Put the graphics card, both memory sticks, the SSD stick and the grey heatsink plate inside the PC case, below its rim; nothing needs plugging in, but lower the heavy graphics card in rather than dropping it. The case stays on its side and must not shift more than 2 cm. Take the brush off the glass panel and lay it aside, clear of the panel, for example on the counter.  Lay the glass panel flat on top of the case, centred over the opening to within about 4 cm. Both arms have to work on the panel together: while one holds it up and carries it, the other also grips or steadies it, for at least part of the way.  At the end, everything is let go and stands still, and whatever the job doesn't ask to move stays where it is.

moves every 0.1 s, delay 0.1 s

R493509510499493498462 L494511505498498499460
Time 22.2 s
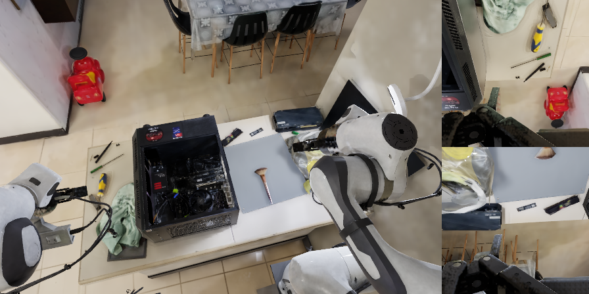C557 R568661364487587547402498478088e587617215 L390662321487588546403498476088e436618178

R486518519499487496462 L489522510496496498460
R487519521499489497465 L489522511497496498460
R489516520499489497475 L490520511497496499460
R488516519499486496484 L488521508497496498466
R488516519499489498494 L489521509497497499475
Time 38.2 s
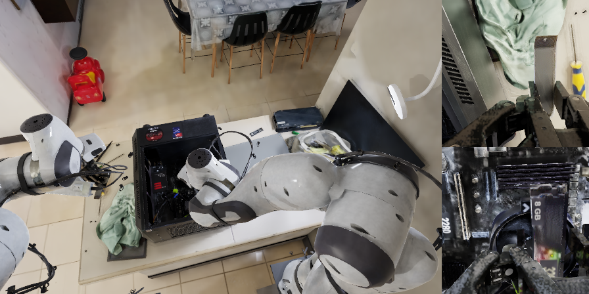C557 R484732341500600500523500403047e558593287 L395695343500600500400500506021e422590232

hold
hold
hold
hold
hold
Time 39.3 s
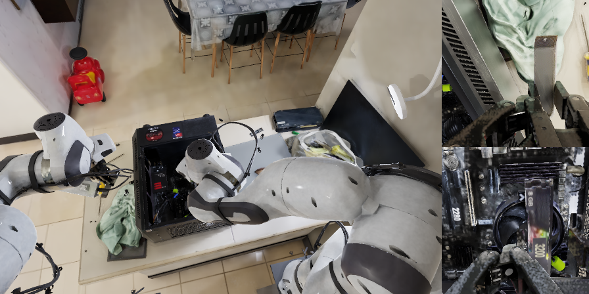C557 R484719341499600500523500403047e567591280 L402695344500600500402500518021e423590232

R502464504 L523500500500508500490
R507466508500499499500 L523500500500509500490
R509473513 L524499500500511500490
R507481513 L519500500500508500490
R510483516500499499487 L519500500500507500490
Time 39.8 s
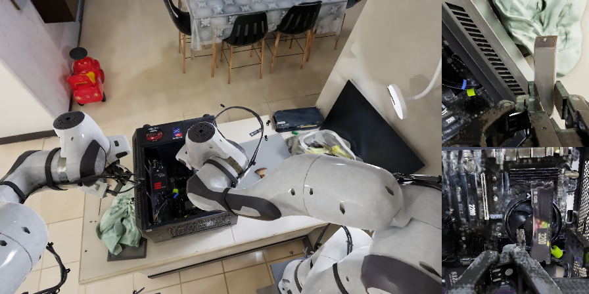C557 R487703345500600500523500403047e573590276 L414695345500600500406500534021e423590232

R514486522500498499487 L521500500500509500490
R514488522500499500489 L521500500500507500490
R513492521500499500500 L518500500500506500490
R514497523500498500500 L516500501500508500490
R518497530 L521501502500509500490
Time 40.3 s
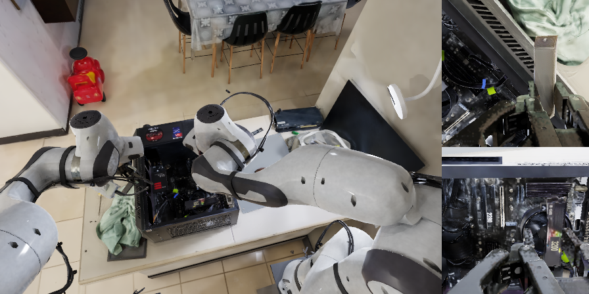C557 R492698353499600500526501403034e574590276 L422695346500600500411500545021e423590232

R518499531499498499500 L520501502500508500490
R516500529500497499500 L518501502500507500490
R518500532 L520500501500508500490
R512500520 L513500501500505500490
R511500519500498499500 L512500501500505500490
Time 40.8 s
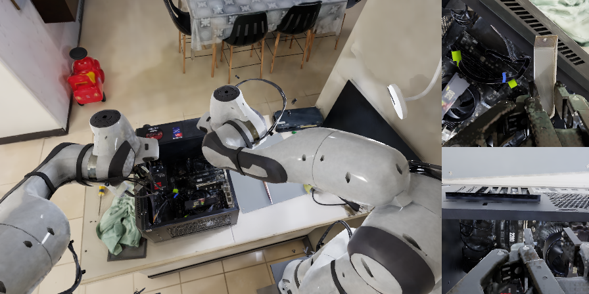C557 R502697370499600500529500404034e572590281 L433696347500600500420500560021e424590234

R513500524 L515500502500507500490
R520500534500498499500 L522500502500508500490
R512501522 L513501502499505500490
R510501518 L511500501500505500490
R514499524500499500500 L515500501500507500490
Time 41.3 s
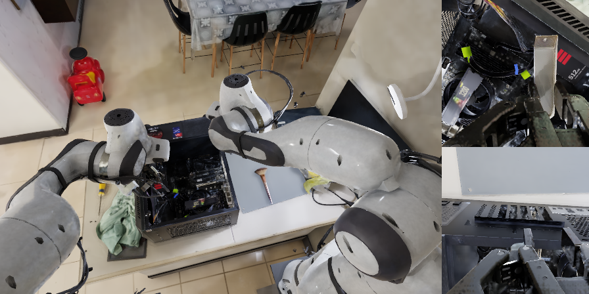C557 R508697382500600501532501405034e570591286 L441696348500600500427500568021e424590236

R521500534499498500500 L521500501500508500490
R511501521 L513501501500505500490
R508501519499499499500 L511500501500504500490
R514499524500498499500 L515499501500507500490
R522500534 L522500501500508500490
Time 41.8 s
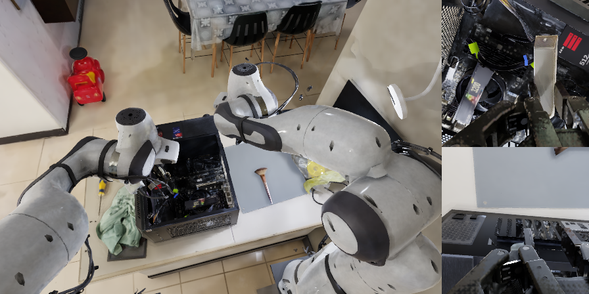C557 R515697394500600500535500406034e567592292 L448696349500600500436500577021e425590238

R513501521500499500500 L513501501499505500490
R508500518500498500500 L511501501499505500490
R513499524 L515499501500507500490
R521500534500498500500 L522500501500508500490
R512502521 L513500501500505500490
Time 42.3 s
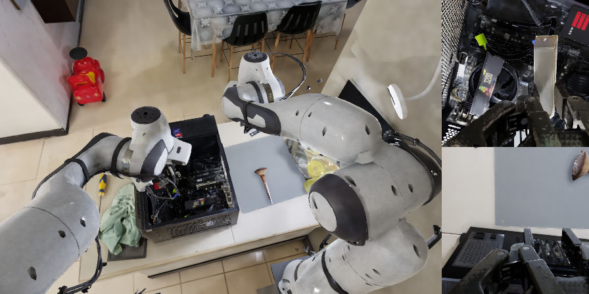C557 R523696408500600501537501407034e564595299 L457696350500600500446500584021e426590241

R509501518 L511500502500505500490
R513500524499498499500 L515500502500507500490
R521503533 L522500501500508500490
R518507533499498500500 L522502502499509500490
R516508529 L521503502500509500490
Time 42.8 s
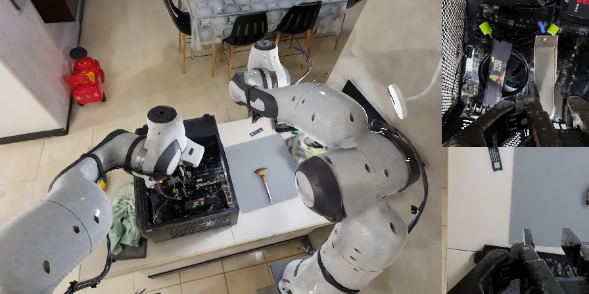C557 R531698421500600500540500409034e561599309 L466696351500600500458500591021e428590244

R514506523500498500500 L518503502500507500490
R514511524500497500500 L516507501500506500490
R513515525500497500500 L515510502500507500490
R511514520 L513509501500505500490
R510517518499499500500 L512513501500504500490
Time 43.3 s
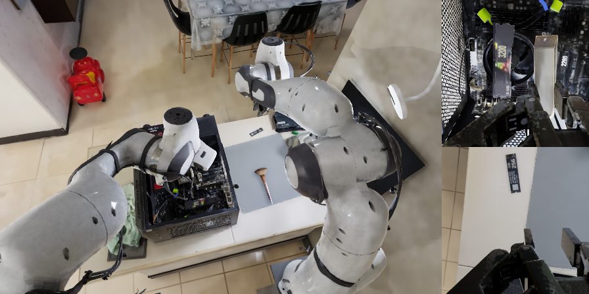C557 R539703434500600501544501410034e559605319 L475700352500600500470500595021e430591249

R509520518500498500500 L510517501500505500490
R509518516 L508516501500504500490
R507523514500498500500 L506520501
R504524511500497500500 L503523501501502501490
R506523511 L503523500
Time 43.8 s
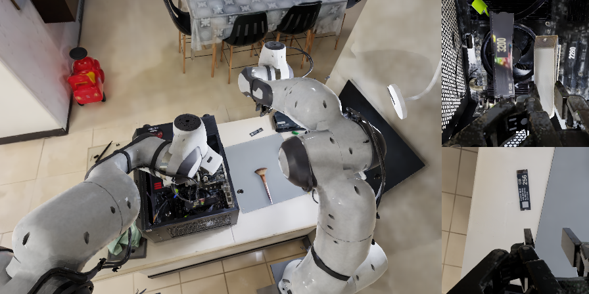C557 R542713441500600500548500412034e558611327 L479708352500600499476501597021e433592255

R506527509500498500500 L503525500
R502528507 L500526500
R502530506500498500500 L500529500
R502533505 L501529501
R501531503500498500500 L500525500
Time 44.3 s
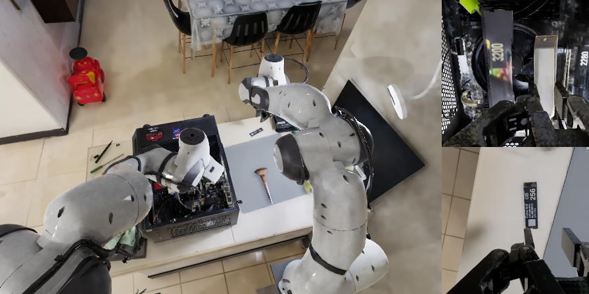C557 R544729444500600500551500414034e558618333 L480723352500600500477500597021e436594262

R501532502 L499526499
R501523502 L500518500
R500517502500499500500 L500506501
R499513501 L500498500
R500518501 L499499499
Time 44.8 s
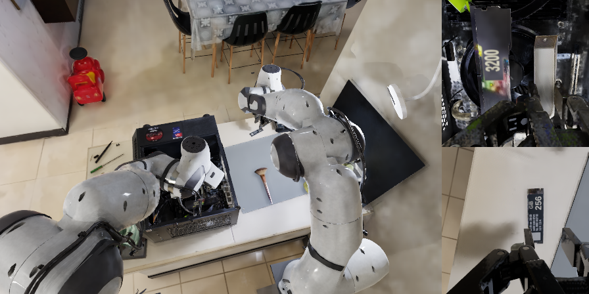C557 R544741445500600500553500415034e557623337 L481732352500600500477500597021e437596268

R501517502500499500500
R500511502
R500507501 L499500499
R500508501 L499501499
R500509501
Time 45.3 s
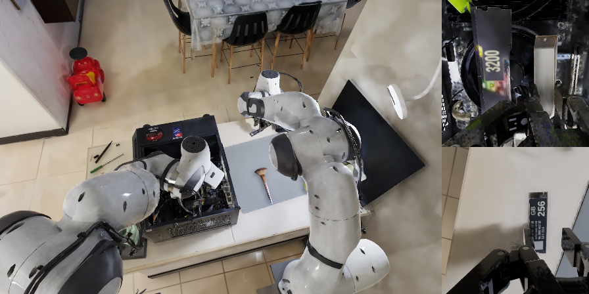C557 R544747445500600500554500416034e557626339 L480732352500600500477500597021e437596268

R501509501
R501508501500499500500
R500505501 L500500500500500500515
R500503501 L500500500500500500515
L500500500500500500515
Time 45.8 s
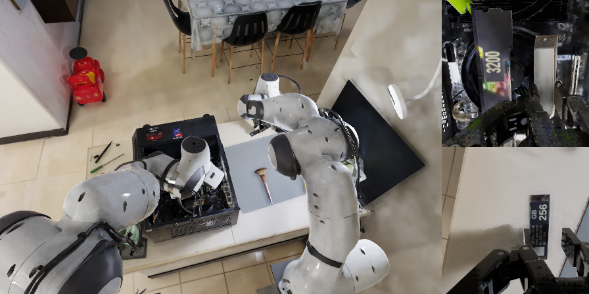C557 R545750444500600500554500416034e557627340 L480732352500600500477500597021e437596268

L500500500500500500508
hold
hold
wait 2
R500502501 L500485500
R499504502500499500500 L500470500
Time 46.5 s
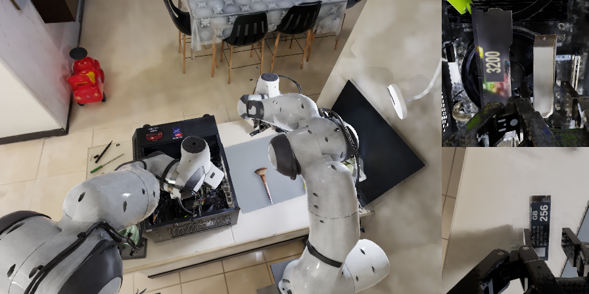C557 R545750445500600500554500416034e557628341 L480731352500600500477500597036e437596267

R499506502 L500460499
R499506501 L499463498
R499505501500499500500 L497468498499499499500
R499505501 L497471498
R500505501 L493469496499497500500
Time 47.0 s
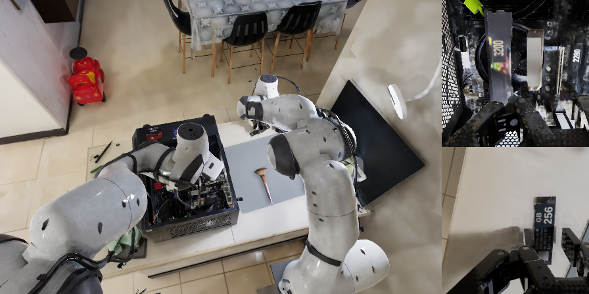C557 R544753445500600500555500417034e557630342 L480715352500600501476499597036e434593258

R500506501 L490469495499495500500
R500504501 L491477497499497500500
R500502501 L487480495499495500500
R500501500 L483481493499491500500
R500502500 L474478490500488500500
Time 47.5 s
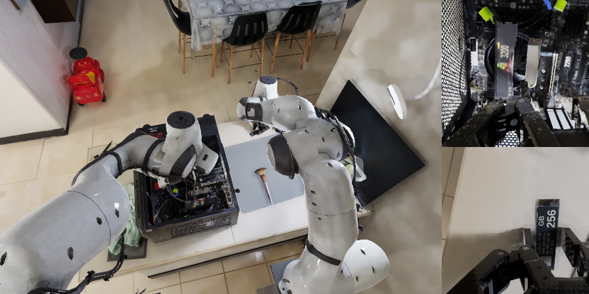C557 R544755446500600500556500417034e557631343 L474700350500600500467500594036e430591248

R500503500 L470481487500487499500
R500502500 L483494491500492499500
L482498493499492500500
L476498491499487500500
L475495491500490500500
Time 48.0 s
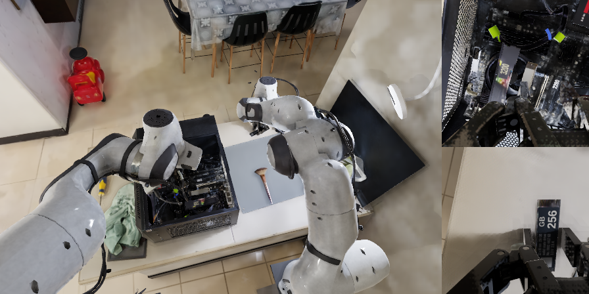C557 R544756445500600500556500417034e556631343 L462694346500600500448500585036e426590237

R500500500500500500466 L475494489500490500500
R500500500500500500466 L475497488500487500500
R500500500500500500469 L475498492500490500500
R500501499500500500479 L475496490500490500500
R500501499500500500480 L474496489500487500500
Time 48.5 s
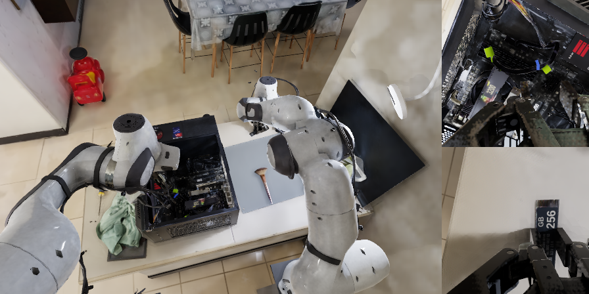C557 R544756446500600500556500417020e557631343 L448692341500600500431500572036e424591228

R500501499500500500480 L475497491500489500500
R500501499500500500480 L475496490500490499500
R500501499 L474496489499487500500
R500501499 L475496491500490500500
R500501499 L476496490500490500500
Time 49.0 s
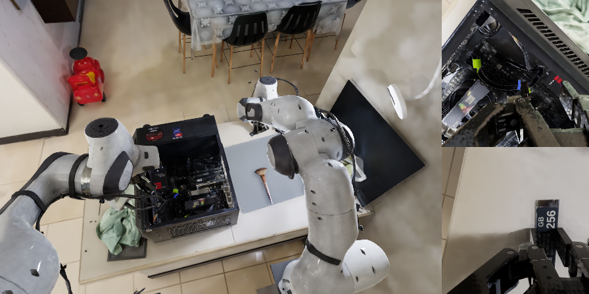C557 R544756446500600500556500417020e557631343 L434690336500600500416500554036e424592220

R500501500 L474497489500486500500
R500501499 L475497491500489500500
R500501499 L478496491500491500500
R500501499 L479497491499489500500
R500501499 L475497491499490500500
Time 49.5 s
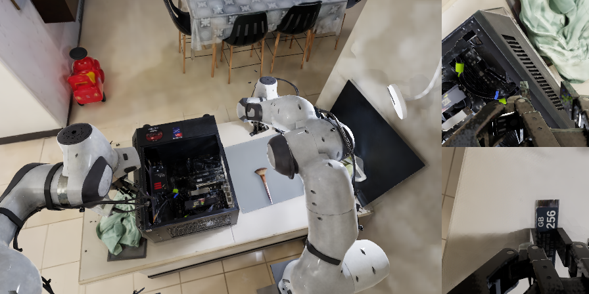C557 R544756446500600500556500417020e557631343 L422688331500600500406500535036e424594213

R500501499 L487497494500495500500
R500501500 L492498495500496500500
R500501499 L490499496500495500500
R500501499 L487498495500495499500
R500501500 L491498495500496499500
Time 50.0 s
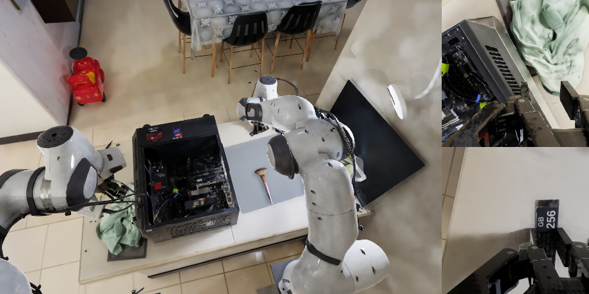C557 R544756446500600500556500417020e557631343 L414687328500600500403500523036e426595211

R500501500 L494499496500497500500
R500501500 L494499497500497500500
R500501499 L493499497500497500500
R500501499 L493499497500497500500
R500501499 L495499497499497500500
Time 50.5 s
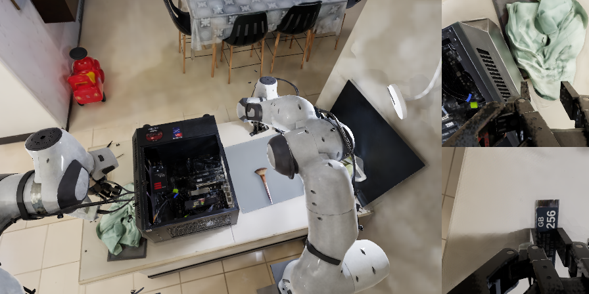C557 R544756446500600500556500417020e557631343 L410686326500600500401500517036e426595209

R500501500 L498499498
R500501499
R500501500
R500501499
R500501500
R500501500
R500501500
R500501500
R495477499
R490453498
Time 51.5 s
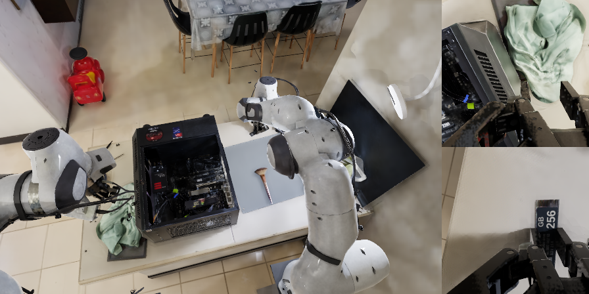C557 R544755446500600500556500417020e557630342 L409686326500600500401500515036e427595209

R487434496
R489437494
R490450494
R488452494
R485452489
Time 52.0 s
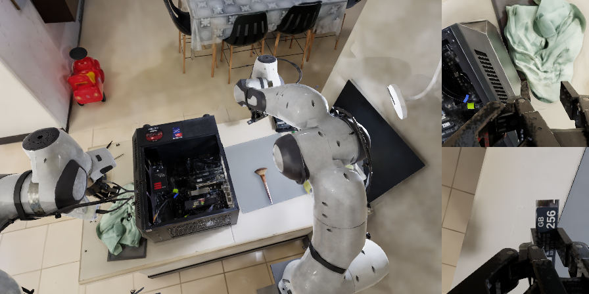C557 R537726444499600500556500417020e558618333 L409686326500600500401500515036e426595209

R486455486500501499490
R485463480500502499490
R483467477500503500490
R481471472500503500490
R481474469500503499490
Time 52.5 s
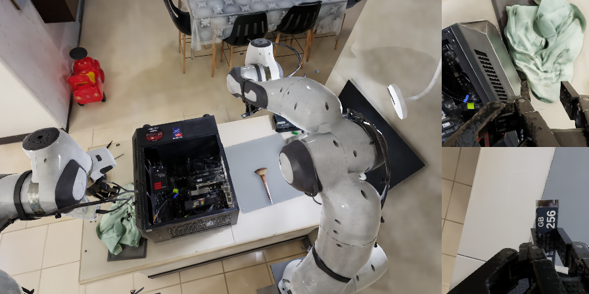C557 R528705434499600500553500415020e558608322 L409686326500600500401500515036e426595209

R482483468500503499490
R483488470500503500490
R487492475501503500490
R487493475501503500490
R485495471500503500490
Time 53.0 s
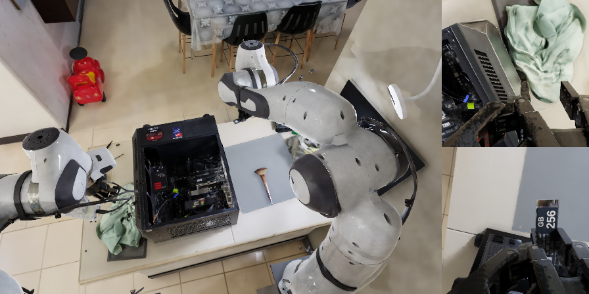C557 R519698419500600500549500413020e560600310 L409686326500600500401500515036e426595209

R484496468500504500490
R491497481
R491498481501502499490
R489499477500503500490
R482498467501503500490
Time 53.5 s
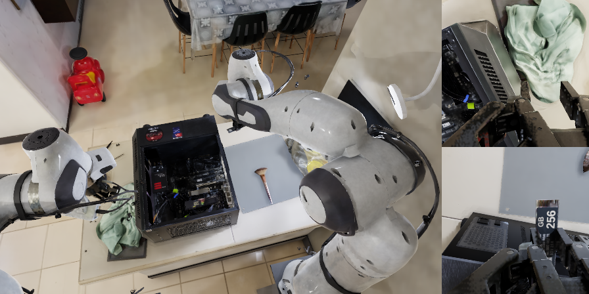C557 R514697408500600500545500411020e561596303 L409686326500600500401500515036e426595209

R489497477
R491498479501502500490
R488500476500504500490
R481499467500504500490
R488497477
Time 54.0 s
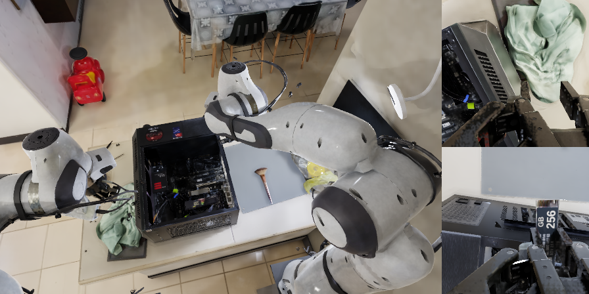C557 R505697391500600500540500408020e564593294 L409686326500600500401500515036e426595209

R491498480501502500490
R488499476500503500490
R482499467500503500490
R489497478
R491498480501503500490
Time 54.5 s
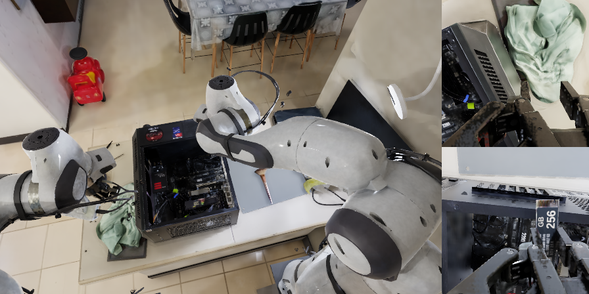C557 R498696377500600500536500407020e567591286 L409686326500600500401500515036e426595209

R487499475501504500490
R481498466501503500490
R489498478
R491499481500503500490
R487501476500504500490
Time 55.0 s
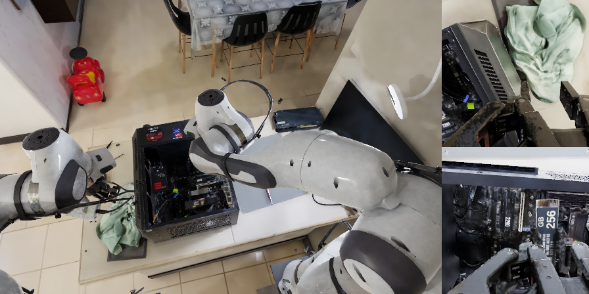C557 R492696365500600500532500405020e569590281 L409686326500600500401500515036e426595209

R482500467500503500490
R490498479
R492504483500503501490
R488510478500504501490
R485510475
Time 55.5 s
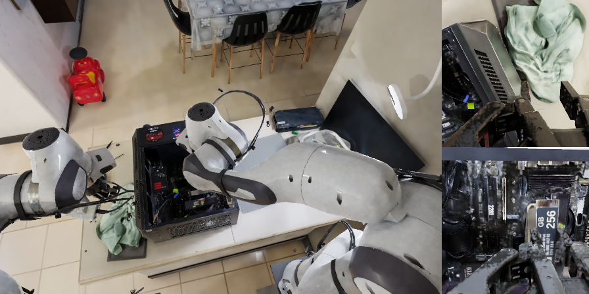C557 R486698352500600500527500404020e570590277 L409686326500600500401500515036e426595209

R488514479501502500490
R492520484
R492520486500502501490
R493522491
R496526494
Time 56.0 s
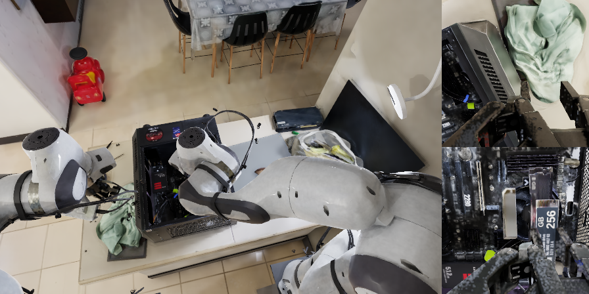C557 R481708342500600500524500403020e567590277 L409686326500600500401500515036e426595209

R495530493
R495526497
R498517501
R500516502
R499514501
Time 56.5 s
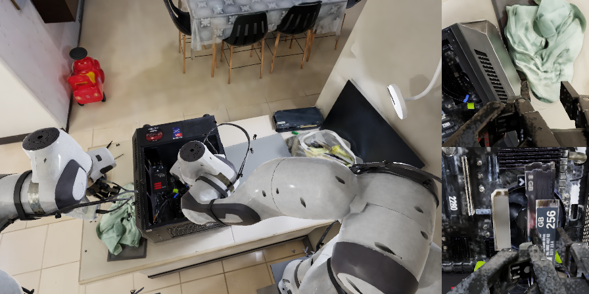C557 R480721339500600500524500403020e562591282 L409686326500600500401500515036e426595209

R499511502
R499508501
R499507501
R499507501
R499506501
